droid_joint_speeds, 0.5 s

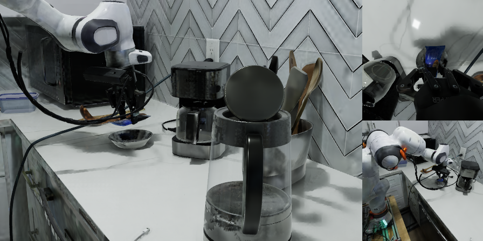R joints 114 -22 -109 -115 -24 129 -11, 613 13 85, 12 4 -99, -45 89 -2, 41. Camera 175 -1151 404, 45 86 -25, 88 -47 0

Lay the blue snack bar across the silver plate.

[-0.02, -0.02, 0.02, 0.00, -0.03, -0.01, 0.02, 0.78]
